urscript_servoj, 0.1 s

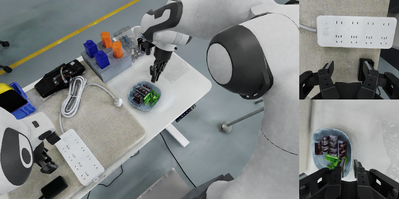R joints -15 27 -2 -109 24 118 -96, 554 -342 66, -16 40 -90, 30 -85 -43, 19. L joints -7 -7 -3 -143 -1 136 29, 449 170 154, -1 -1 -100, -99 -12 1, 59. Camera 143 0 781, 40 -30 -86, -59 -80 1
servoj([-0.2543, 0.4771, -0.0371, -1.9032, 0.4169, 2.0594, -1.6743]) # right
rq_move(198) # right
servoj([-0.1167, -0.1205, -0.0523, -2.4984, -0.0157, 2.3764, 0.4982]) # left
rq_move(77) # left

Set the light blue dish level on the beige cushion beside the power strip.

servoj([-0.2492, 0.5131, -0.0284, -1.8976, 0.4212, 2.0962, -1.6855]) # right
